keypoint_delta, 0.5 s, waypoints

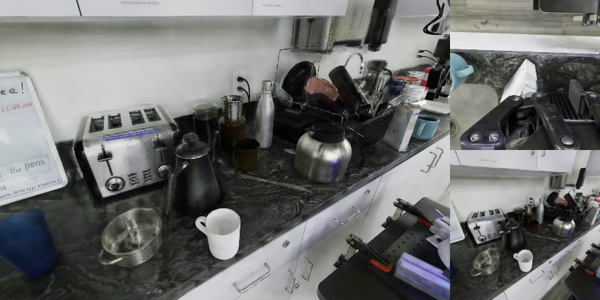R 654 208 684, 3 100 -1, -84 2 -54, 32. Camera 434, -1 49 87, 100 3 0

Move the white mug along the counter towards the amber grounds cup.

R323504364496501508493499497
